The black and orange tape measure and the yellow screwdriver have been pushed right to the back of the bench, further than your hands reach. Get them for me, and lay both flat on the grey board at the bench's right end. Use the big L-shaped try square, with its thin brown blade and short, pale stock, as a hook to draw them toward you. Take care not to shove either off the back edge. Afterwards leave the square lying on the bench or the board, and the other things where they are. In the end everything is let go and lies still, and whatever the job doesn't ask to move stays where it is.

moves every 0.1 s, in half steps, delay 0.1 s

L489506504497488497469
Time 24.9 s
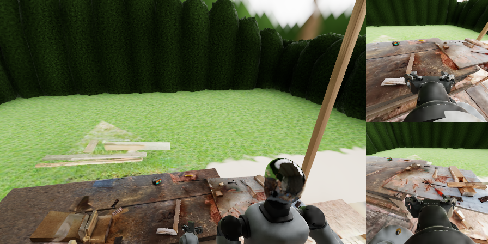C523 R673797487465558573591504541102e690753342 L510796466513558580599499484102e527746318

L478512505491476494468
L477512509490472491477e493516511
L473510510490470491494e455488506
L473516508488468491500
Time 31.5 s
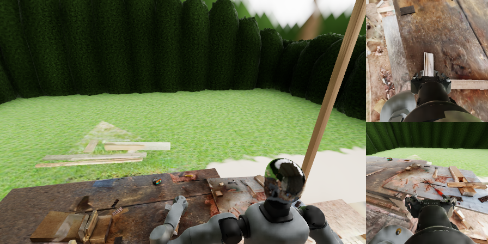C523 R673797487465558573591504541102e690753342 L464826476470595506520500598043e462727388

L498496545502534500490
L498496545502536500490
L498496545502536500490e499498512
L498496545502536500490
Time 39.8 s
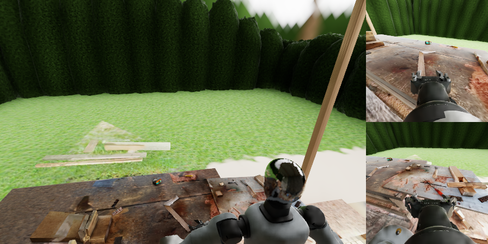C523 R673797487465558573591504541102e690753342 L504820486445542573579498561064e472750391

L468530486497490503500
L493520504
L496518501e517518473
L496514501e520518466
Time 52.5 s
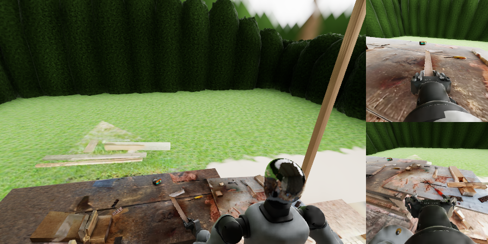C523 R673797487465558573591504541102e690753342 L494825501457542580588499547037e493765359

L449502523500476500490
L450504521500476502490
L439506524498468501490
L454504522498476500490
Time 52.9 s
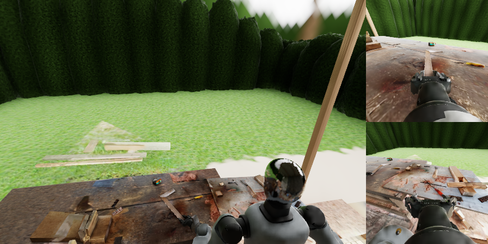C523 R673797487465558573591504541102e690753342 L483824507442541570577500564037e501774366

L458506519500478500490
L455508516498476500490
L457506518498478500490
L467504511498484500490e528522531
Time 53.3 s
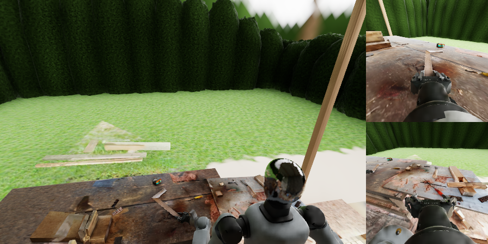C523 R673797487465558573591504541102e690753342 L476824511433542562568499574037e506780375

L474506506498488500490e525518524
L474506506498488500490
L476506505498488500490
L481506504500490500490
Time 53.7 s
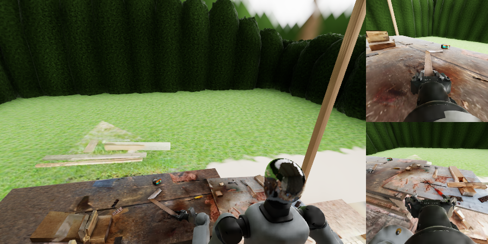C523 R673797487465558573591504541102e690753342 L471824513428542555560499580037e511784381

L485506503500492500490
L484506500498492501490
L483504502498492500490
L485504503498494500490
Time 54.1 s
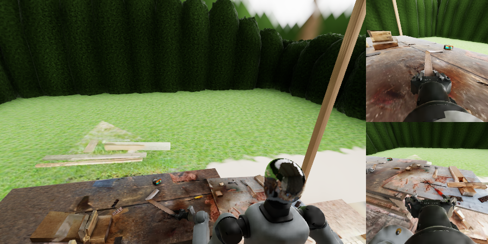C523 R673797487465558573591504541102e690753342 L468824514425542551556499583037e512785385

L489506502
L494506499
L497506495
L497506495
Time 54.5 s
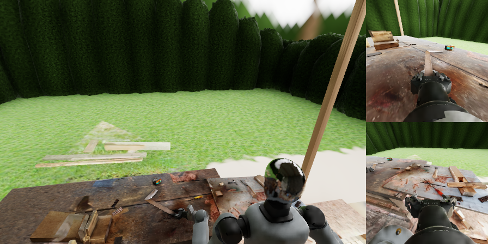C523 R673797487465558573591504541102e690753342 L467825515424542550555500584037e512785387

L497506495
L497506495
L497506495
L499504496
L499504498
L499504498
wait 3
L479500520
L457500541
L454494545
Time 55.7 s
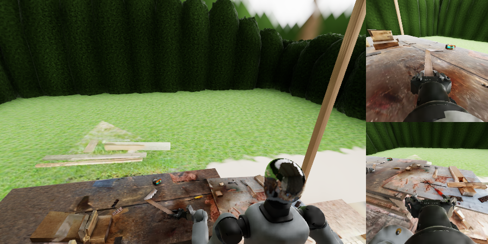C523 R673797487465558573591504541102e690753342 L463826518425543550555500584037e512785389

L454494545
L451496552
L444494554
L463494534e502498535
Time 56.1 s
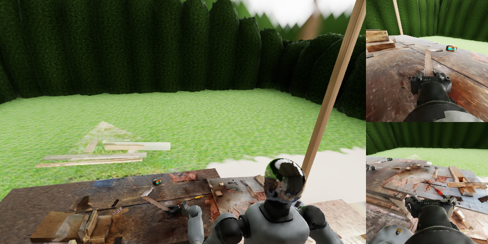C523 R673797487465558573591504541102e690753342 L454826527424543550555500584037e510784398

L465494535e504498536
L458496548
L446494555
L463494534
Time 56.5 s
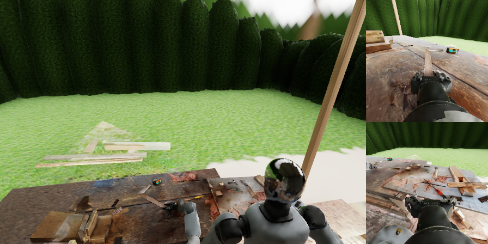C523 R673797487465558573591504541102e690753342 L445826535424543550555500584037e509783406

L467494535
L461494550
L462494546
L479494546501508502490
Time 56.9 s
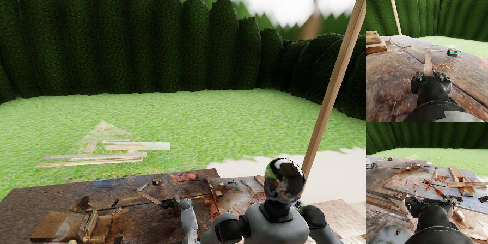C523 R673797487465558573591504541102e690753342 L438826543424543549555500584037e507780414

L495496556501516502490
L513494567502522500490
L525492570502526500490
L521492550501520502490
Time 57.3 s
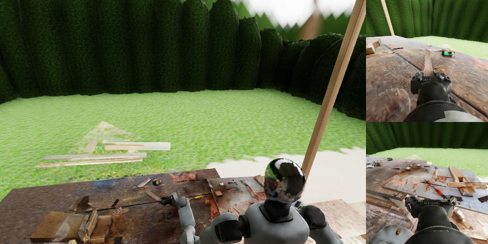C523 R673797487465558573591504541102e690753342 L441826555432543560566499575037e505777419

L516492537501516502490
L517492533500516500490
L522490511500516500490
L523490489502512500490
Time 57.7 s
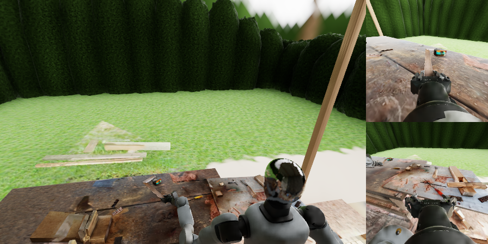C523 R673797487465558573591504541102e690753342 L444826560439543567574500568037e503776418

L530492462501512502490e491516434
L537490449502514500490
L536490443504514501490
L538490443504514501490
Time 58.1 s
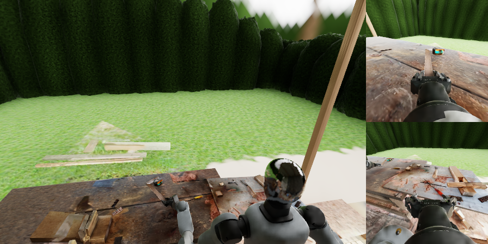C523 R673797487465558573591504541102e690753342 L449826549444543571579500562037e500777405

L540490444502514500490
L541490442502514499490
L529490466502510499490
L529490466502510500490
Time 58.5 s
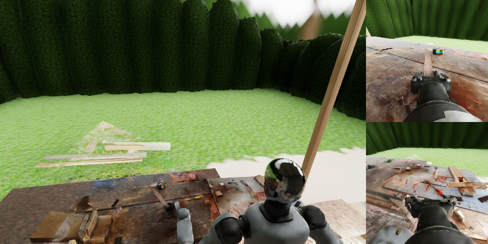C523 R673797487465558573591504541102e690753342 L454827537450543575583500556037e496776389

L534492453502512500490
L539492441502514500490e496484423
L528492468502510500490e503492453
L527492465502510499490
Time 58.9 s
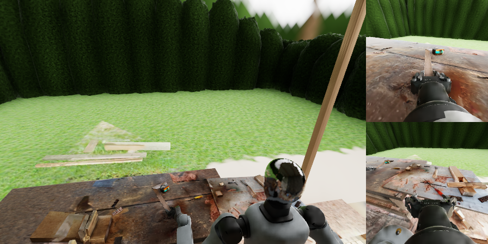C523 R673797487465558573591504541102e690753342 L459827527455542578587500550037e494773377

L532492452502512499490
L533492448502512500490
L529492466502510500490
L525492473502508500490
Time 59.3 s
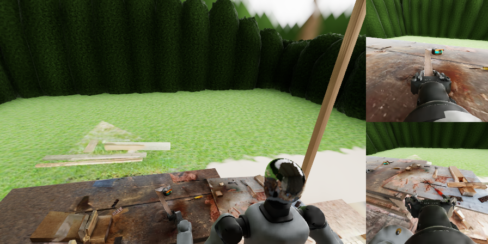C523 R673797487465558573591504541102e690753342 L464827517460542581590500544037e493769367

L520492476502508500490
L519492480502506500490
L516492485502504499490e505494479
L515492489502504499490
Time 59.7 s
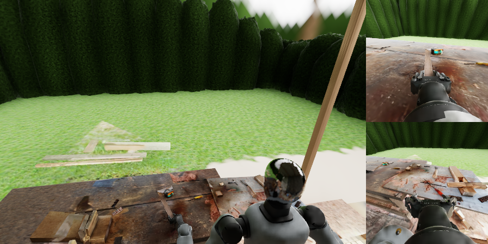C523 R673797487465558573591504541102e690753342 L467827512463542583591500541037e492766362

L512492493502504500490
L512494493
L512494495502504500490
L514492495
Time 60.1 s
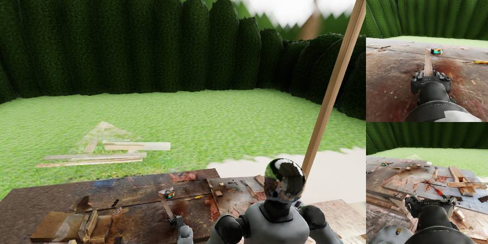C523 R673797487465558573591504541102e690753342 L468827509464542583592500540037e493765359

L512492495500504500490
L511494498
L507494504
L507494504
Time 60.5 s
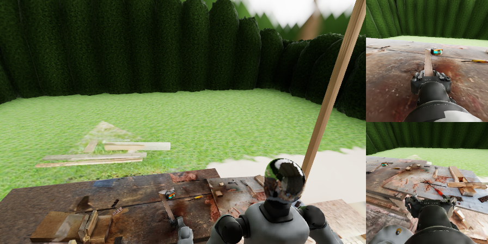C523 R673797487465558573591504541102e690753342 L469826508465543583592500539037e492763358

L507494504
L507494506
L505494505
L503496503
L501496502
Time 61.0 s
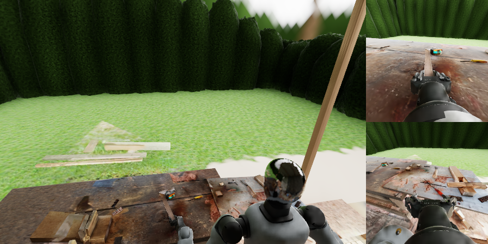C523 R673797487465558573591504541102e690753342 L469826508465543583592500538037e492763358

L501496502
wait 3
L500498502502500500516
L500498502502500500516
L498502500500500498514
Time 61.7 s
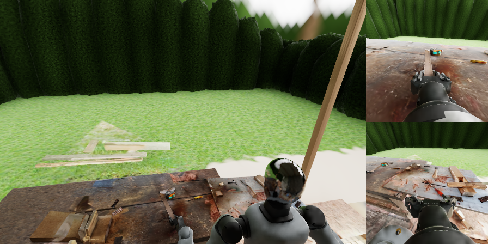C523 R673797487465558573591504541102e690753342 L469825509465541584592500538047e492763358

L499506496498500500505
L497506495
L499506498
L499504498
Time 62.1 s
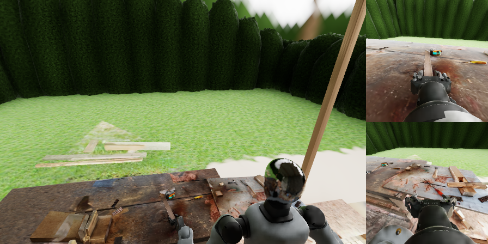C523 R673797487465558573591504541102e690753342 L470825509466542584593500538052e492763358

L500472500
L500442502
L503434515499496498540
L503452521497494495540
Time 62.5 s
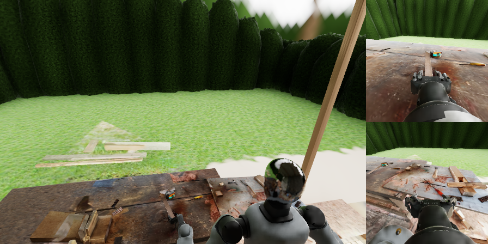C523 R673797487465558573591504541102e690753342 L469819509464544582592500540063e491763359

L506468536496490493539
L502482544492486490520
L508490560487482485509
L504492569483478484500
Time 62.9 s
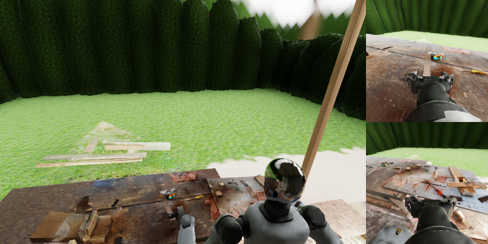C523 R673797487465558573591504541102e690753342 L469815517460553575587497549101e493769370

L503490575483476484500
L501494572483476484500e517530638
L503498573483476484500e512512641
L497498571483476486500
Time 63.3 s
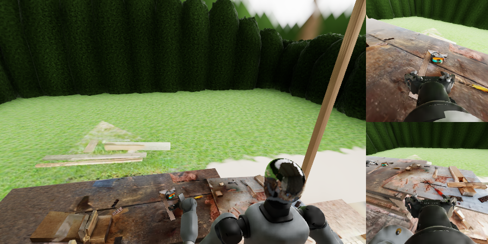C523 R673797487465558573591504541102e690753342 L470814529456565561578494563101e498777393

L502500570481474485500
L500502568481474485500e526478640
L502502544490486489500e491468580
L493502531489488493500
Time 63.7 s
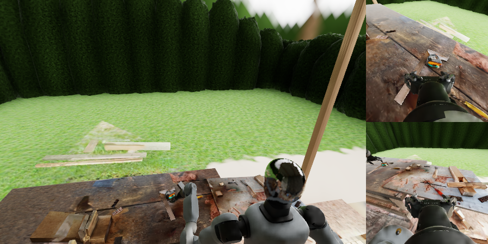C523 R673797487465558573591504541102e690753342 L471814543454576546566494575101e504776421

L495504532488486491500
L504498542490486489500e502460577
L498504524491490494500e484460550
L493502519492492498500
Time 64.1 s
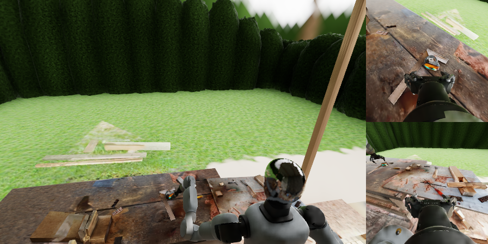C523 R673797487465558573591504541102e690753342 L471814550456582535558496581101e504769434

L496502518493492496500
L502502517495494495500e488468532
L501502513497494497500e478464524
L491500510496494499500
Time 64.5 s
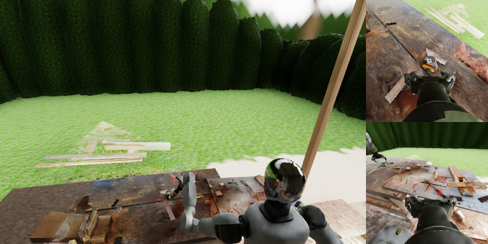C523 R673797487465558573591504541102e690753342 L471814553456585530554498584101e503763441

L499500512497496497500
L499500512495494497500
L502500511497496497500e489470522
L501500506e482476508
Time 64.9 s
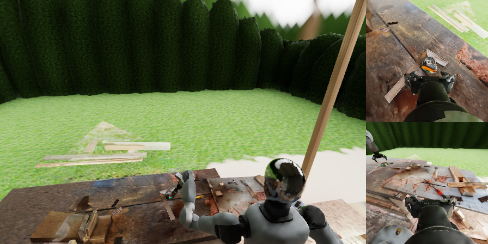C523 R673797487465558573591504541102e690753342 L471814555457586527551498586101e503760445

L492500498
hold
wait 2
L487508511500492500500
L471518518500484500500
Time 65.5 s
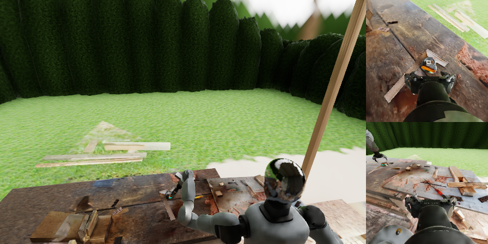C523 R673797487465558573591504541102e690753342 L470814556457586526550499587101e501757446

L465528516498484500500
L467532509498488500500
L474528506498492500500e501476521
L483516502e495480511
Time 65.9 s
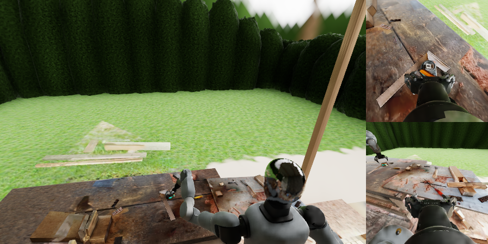C523 R673797487465558573591504541102e690753342 L465820560455587522542498591101e504753452

L484512500
L485516501
L487516501
L493512502
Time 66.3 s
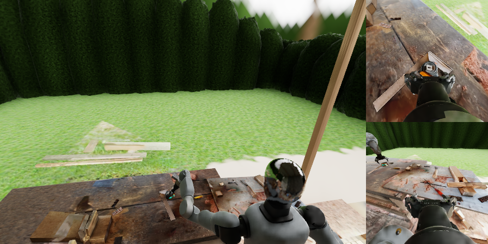C523 R673797487465558573591504541102e690753342 L462822560455587522541499591101e504751453

L493510502
L493512502
L494512501
L494510501
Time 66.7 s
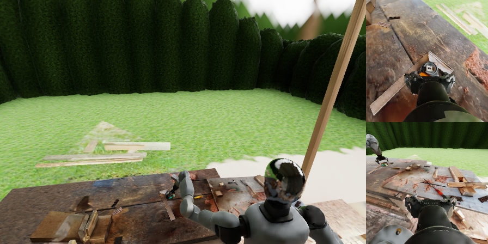C523 R673797487465558573591504541102e690753342 L461825561455587522541499591101e504750454

L496504501e495490505
Le495490503
L496496499
L496498499
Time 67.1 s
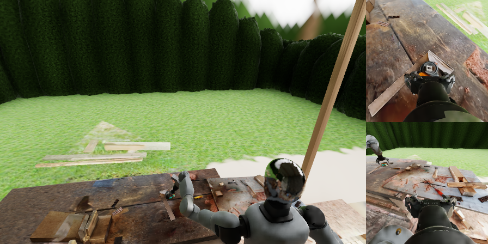C523 R673797487465558573591504541102e690753342 L461825561455587522541499591101e504750455

hold
hold
hold
L498500500500498500460
L498500500500498500460
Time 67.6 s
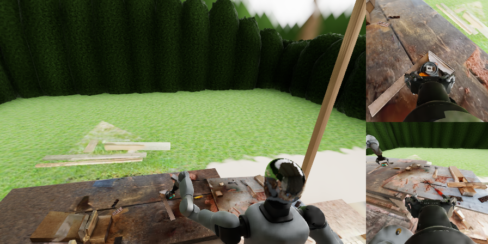C523 R673797487465558573591504541102e690753342 L460825561455586521541499591092e504749455

L500500500500500500460
L500500500500500500460
L500500500500500500460
L500500500500500500460
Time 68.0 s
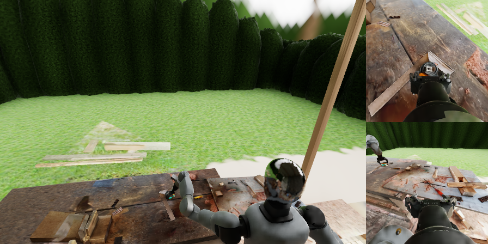C523 R673797487465558573591504541102e690753342 L460825561455586521541499591076e504749455

L502484499
L504468499
L514442503
L522424503
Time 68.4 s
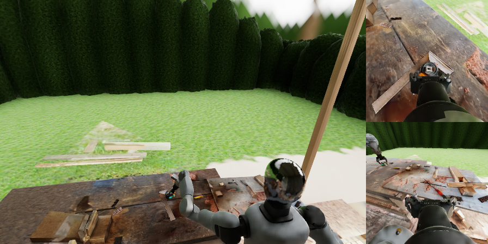C523 R673797487465558573591504541102e690753342 L461822559454587520540500592076e503749454

L536434504502508500490
L545454502502512500490
L559480495502516500490
L569490494502520500490e478514470
